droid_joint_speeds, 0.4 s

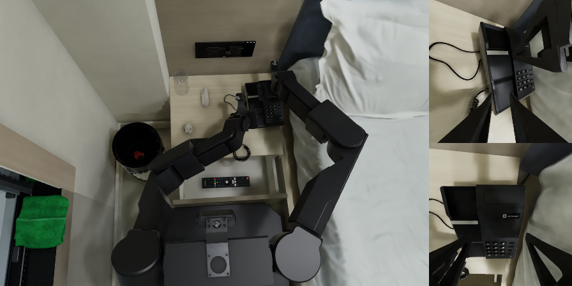R joints -91 35 108 -65 -105 -25 65, 593 -277 453, 13 0 -99, 7 -100 1, 95. L joints 52 8 -62 78 72 58 -38, 517 -187 436, 52 -51 -69, -17 -85 50, 30. Camera 50 38 1548, 31 -6 -95, -6 -100 4

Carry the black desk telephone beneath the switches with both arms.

[0.08, -0.01, 0.00, 0.03, 0.00, 0.02, -0.07, 0.04, 0.00, -0.01, -0.03, -0.08, 0.12, -0.07, 0.12, 0.70]
